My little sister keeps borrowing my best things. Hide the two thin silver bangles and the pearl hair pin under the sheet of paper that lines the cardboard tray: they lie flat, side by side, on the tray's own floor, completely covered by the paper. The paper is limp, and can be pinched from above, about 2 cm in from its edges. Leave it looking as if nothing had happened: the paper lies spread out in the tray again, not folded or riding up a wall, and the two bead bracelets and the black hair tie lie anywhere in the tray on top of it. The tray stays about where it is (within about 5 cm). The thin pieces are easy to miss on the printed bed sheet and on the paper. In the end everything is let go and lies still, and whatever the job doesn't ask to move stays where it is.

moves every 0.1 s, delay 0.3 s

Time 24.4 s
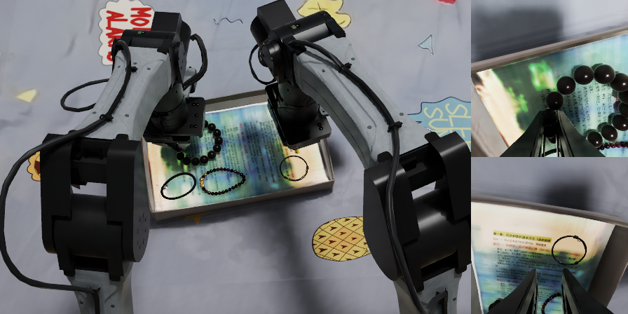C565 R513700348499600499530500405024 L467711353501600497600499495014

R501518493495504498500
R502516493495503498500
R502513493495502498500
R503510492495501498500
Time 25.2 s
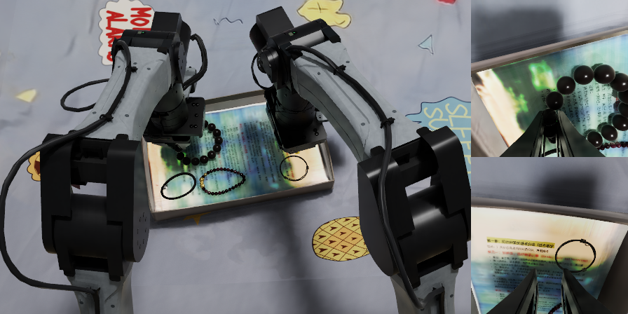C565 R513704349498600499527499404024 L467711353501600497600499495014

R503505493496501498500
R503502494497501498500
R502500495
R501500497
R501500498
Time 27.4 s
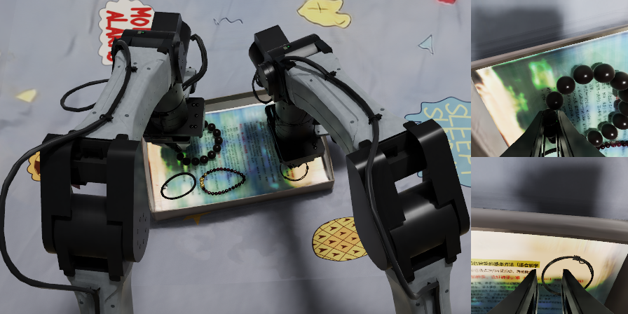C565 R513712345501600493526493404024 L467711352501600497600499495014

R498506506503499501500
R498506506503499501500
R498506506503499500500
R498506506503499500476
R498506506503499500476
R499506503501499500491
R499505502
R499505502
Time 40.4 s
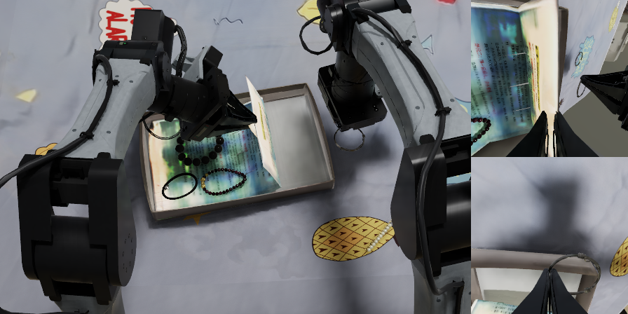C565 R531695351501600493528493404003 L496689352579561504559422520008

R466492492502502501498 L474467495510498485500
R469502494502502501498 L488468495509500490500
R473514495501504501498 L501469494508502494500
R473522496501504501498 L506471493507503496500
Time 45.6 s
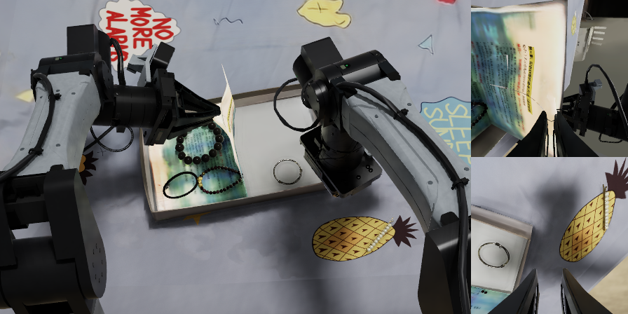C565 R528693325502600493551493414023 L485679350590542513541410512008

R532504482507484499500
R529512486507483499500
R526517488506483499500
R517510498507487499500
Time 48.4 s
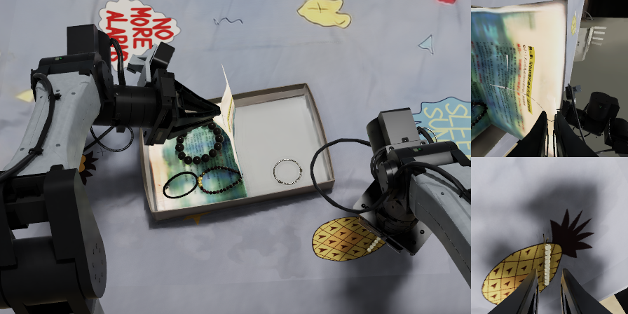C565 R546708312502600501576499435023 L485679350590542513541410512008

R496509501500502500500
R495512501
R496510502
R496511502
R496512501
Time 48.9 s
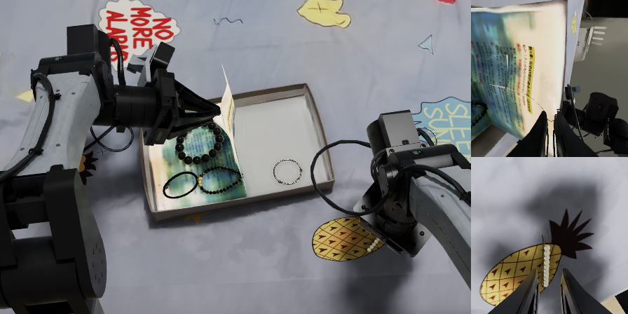C565 R546708312502600502575500434023 L485679350590542513541410512008

R496513501
R497513500
R497513501
R497510500
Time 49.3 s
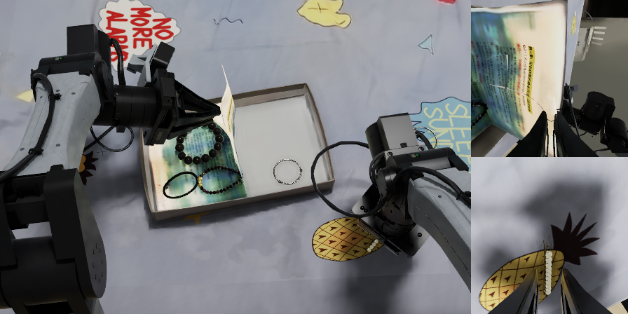C565 R546711312502600503574500433023 L485679350590542513541410512008

R497510499
R497510499
R497510499
R497510499
R497510499
R497510499
R497510499
R497510499498501499482
R497510499499501499482
R499510497498501499491
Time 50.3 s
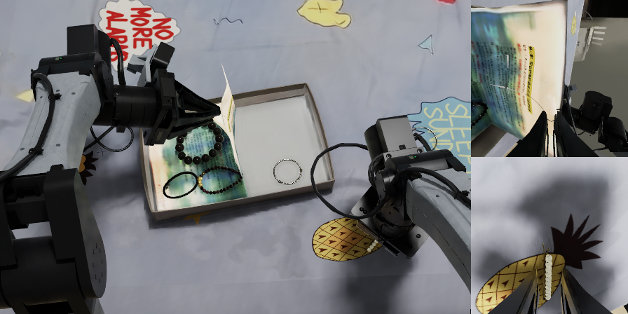C565 R546712312502600503574500433023 L485679350590542513541410512008

R499509496497501499500
R499509496497501499500
R499509496497501499500
R499509496497501499505
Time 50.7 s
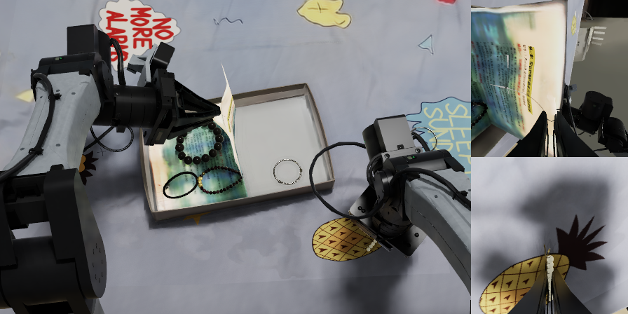C565 R546712313502600504575501433006 L485679350590542513541410512008

R499509496497501499500
R499509496497501499500
R499509496497500500500
R499509496497500500500
R499509496497500500500
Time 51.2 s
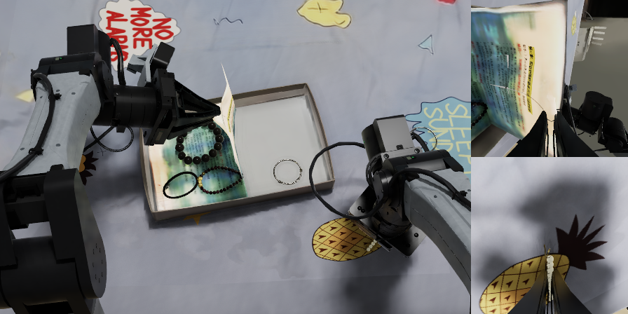C565 R546712313503600504574501433006 L485679350590542513541410512008

R499509496497500500500
R499509496497500500500
R499491498499500500500
R499473500500500500500
R498454502500494500500
R497437505500489500500
R491442511499483500500
R486454512495478500500
R479475516492477500500
R475490521491477500500
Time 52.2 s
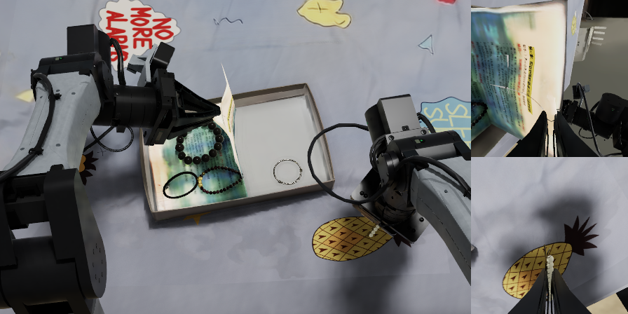C565 R545700317502600508577504436006 L485679350590542513541410512008

R475497521492480500500
R474498524494481501500
R472496528496482502500
R472496529496483502500
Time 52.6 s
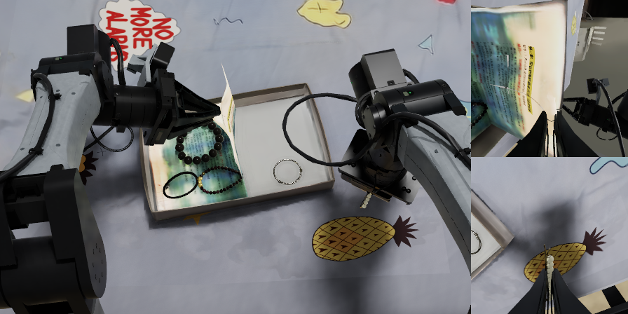C565 R539692325502600505588500453006 L485679350590542513541410512008

R471497530496482502500
R471497529495482502500
R472497527495482502500
R472501527494481502500
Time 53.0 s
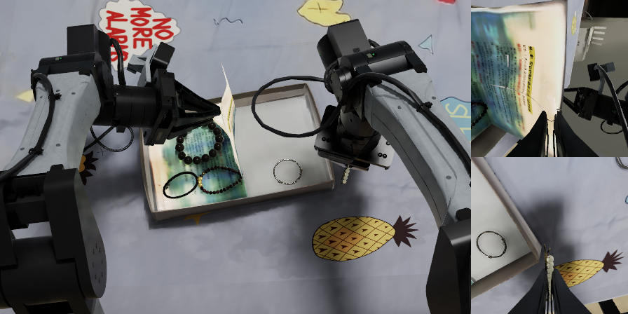C565 R532692336502600503595499468006 L485679350590542513541410512008

R472505525494480502500
R476506518494482502500
R480517511493480502500
R484524505493480502500
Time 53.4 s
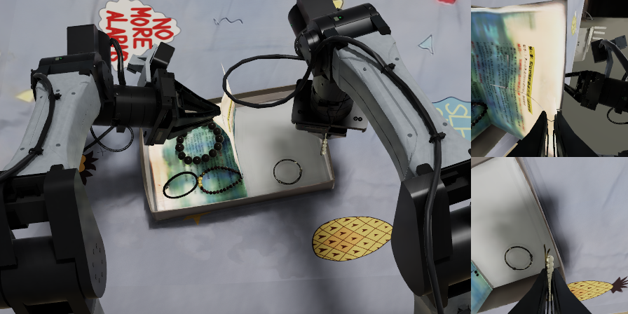C565 R523692350502600502599499487006 L485679350590542513541410512008

R486524503494482502500
R488525501495486502500
R488520502498489503500
R490519501499492503500
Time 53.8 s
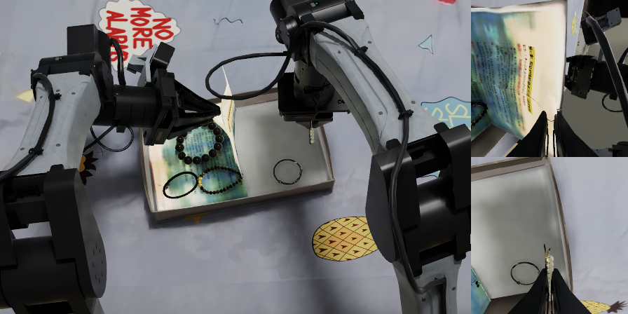C565 R520699354503600497600497504006 L485679350590542513541410512008

R491519499499493503500
R491518499498495503500
R491515500499495503500
R491514500499496503500
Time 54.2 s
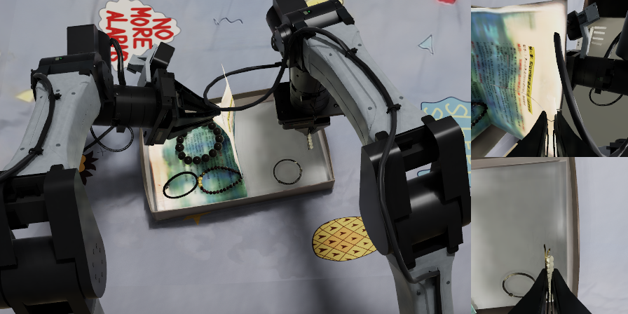C565 R520705354503600496599497511006 L485679350590542513541410512008

R491515498498496503500
R491514498498496503500
R491513498498496503500
R491511498497497503500
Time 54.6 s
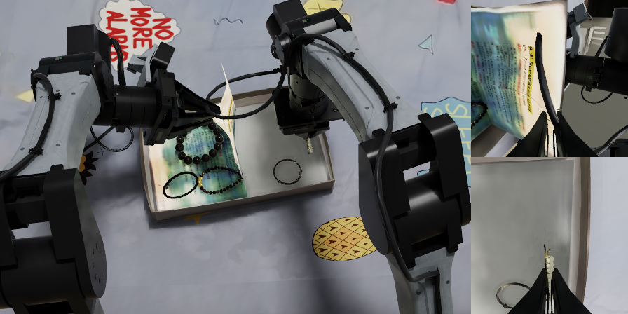C565 R520707354503600497599497514006 L485679350590542513541410512008

R492508497497498502500
R492506497497498502500
R492504498498498503500
R492504498498498503500
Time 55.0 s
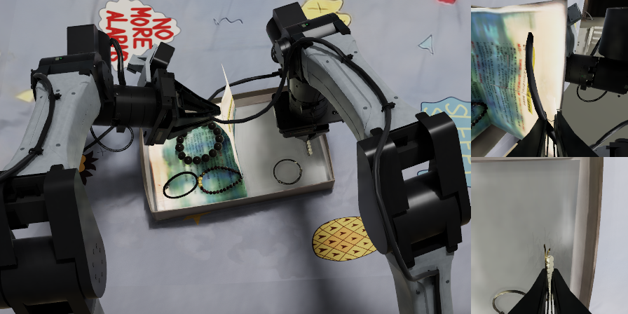C565 R519710355503600497599497515006 L485679350590542513541410512008

R492503498498499502500
R494502499
R496500500
R499498501
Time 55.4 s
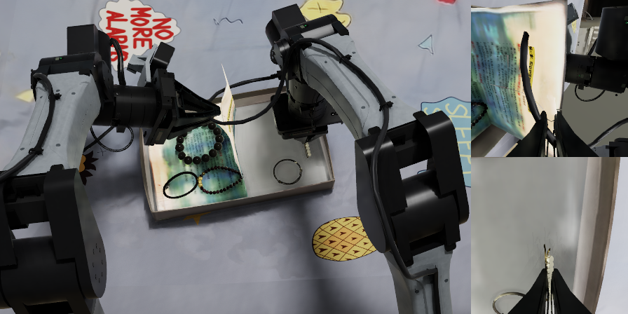C565 R519711354502600496599499516006 L485679350590542513541410512008

R500498500
hold
hold
hold
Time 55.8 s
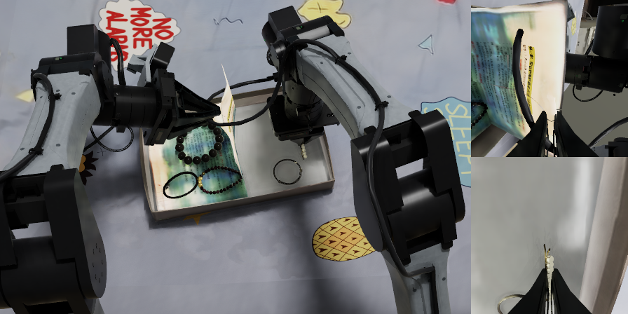C565 R517711354501600495599500517006 L485679350590542513541410512008

hold
hold
hold
hold
hold
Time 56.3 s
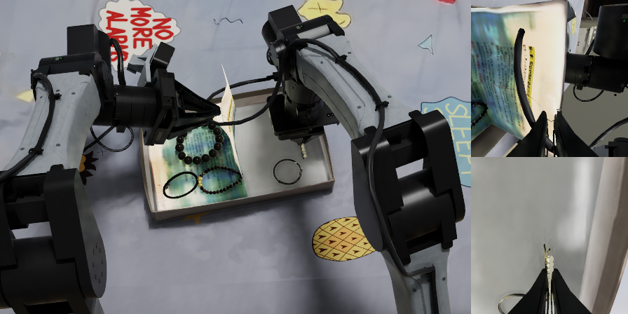C565 R517711354501600495599500517006 L485679350590542513541410512008

R501500500500500500518
R501500500500500500518
R501500500500500500512
hold
hold
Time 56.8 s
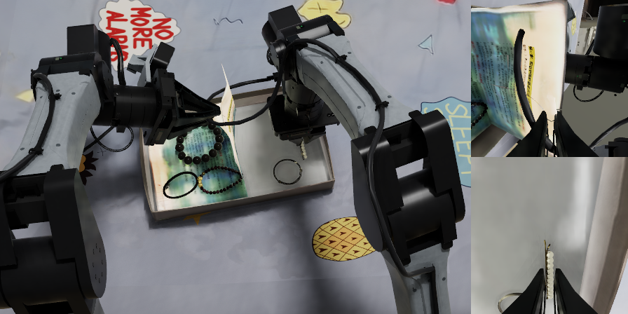C565 R517711354501600495599500517023 L485679350590542513541410512008

hold
R500486500
R500473500
R506455500501506500500
R513444497501512500500
R527454492500516500500
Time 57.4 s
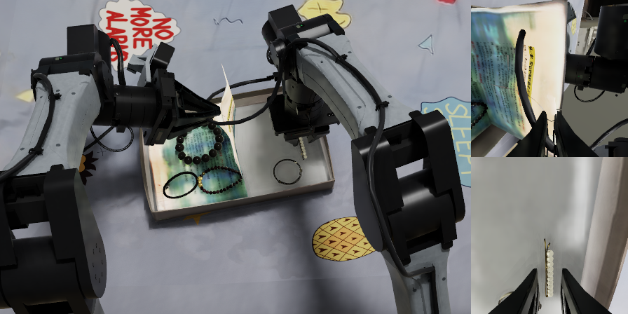C565 R517708354501600495599500517023 L485679350590542513541410512008

R540463489501518500500
R547473488501518500500
R548481489502517501500
R545488492503515501500
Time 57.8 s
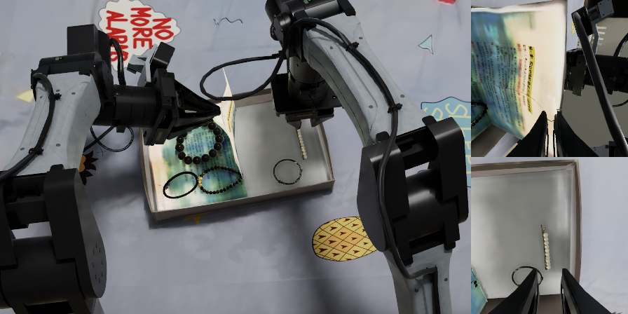C565 R520698355500600496600500509023 L485679350590542513541410512008

R544491493503514501500
R544491497505514501500
R544490499506514501500
R544490499507514501500
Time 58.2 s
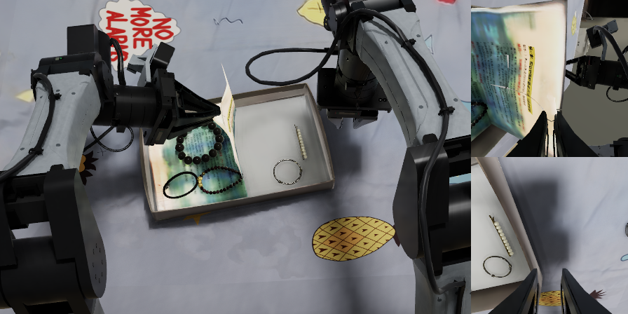C565 R537694352500600494599499489023 L485679350590542513541410512008

R544490499507514501500
R544490499507513500500
R544490499507513500500
R542498499507515500500
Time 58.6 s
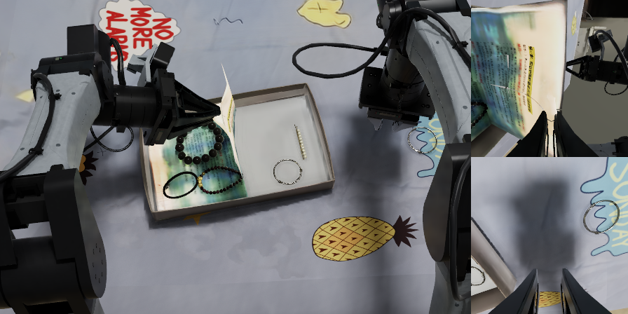C565 R550694351499600495597499476023 L485679350590542513541410512008

R540505499507516500500
R535509499507515500500
R522513503507512500500
R511513506507508500500
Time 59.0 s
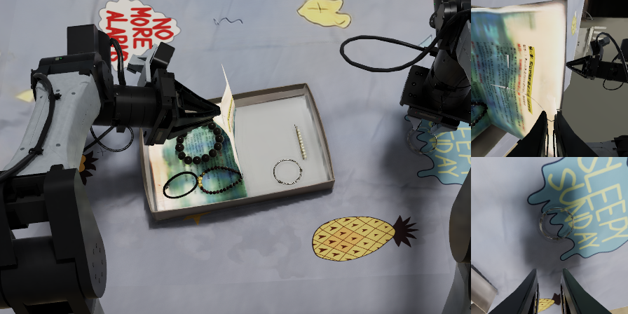C565 R566696349499600497591500459023 L485679350590542513541410512008

R504511507507506500500
R502509507507505500500
R502508507506504499500
R502506506506503499500
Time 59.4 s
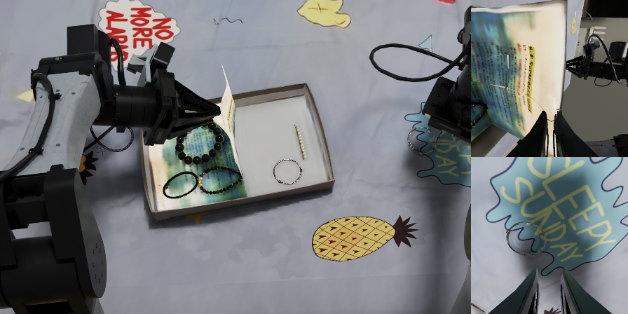C565 R572701348498600498587500450023 L485679350590542513541410512008

R502504506506503499500
R503505505505503500500
R502504505504503500500
R502504505504503500500
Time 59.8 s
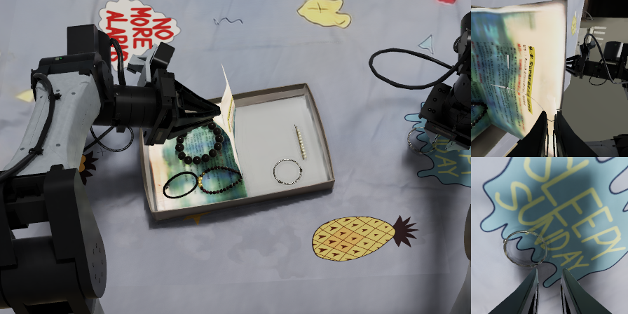C565 R572705349498600500585501448023 L485679350590542513541410512008

R502504503503503500500
R501503501503502500500
R501502501
hold
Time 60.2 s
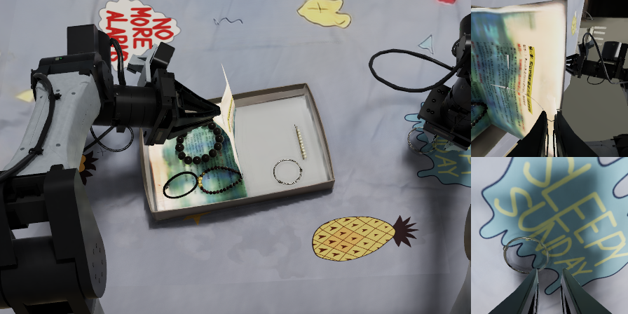C565 R572707349498600502585502447023 L485679350590542513541410512008

R502499502
R502499502
R501498501
R502497501
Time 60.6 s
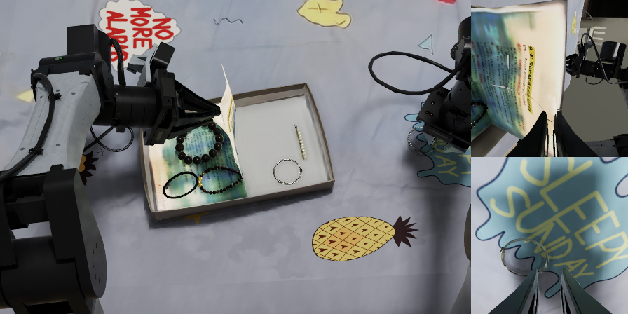C565 R572708349498600502584502446023 L485679350590542513541410512008

R501495501
R501494502
R500495501
R500498500
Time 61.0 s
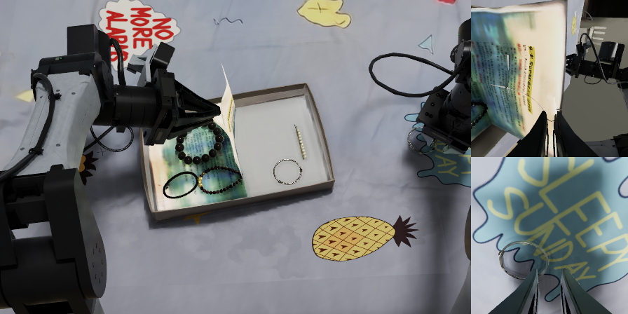C565 R573709349498600503584503446023 L485679350590542513541410512008

hold
hold
hold
R499506501
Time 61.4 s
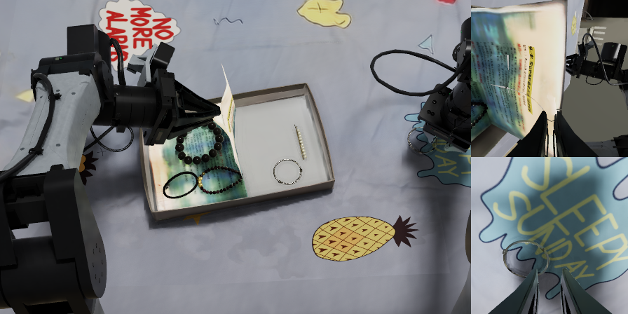C565 R573708350498600504584504445023 L485679350590542513541410512008

R498510501
R498513502
R498512501
R498513502
R498515501
R498516501
R498518501
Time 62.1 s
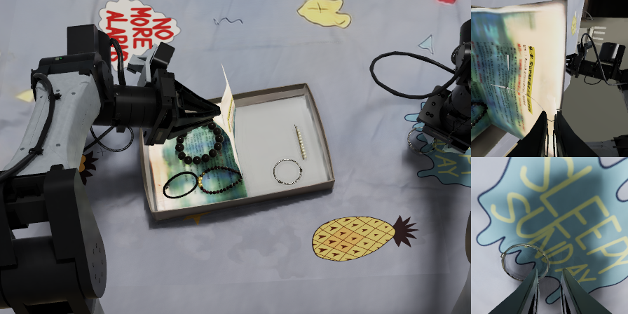C565 R573709350499600505584504445023 L485679350590542513541410512008

R498518500497500500500
R497517500496499500500
R498516499496499500500
R498515498496500501500
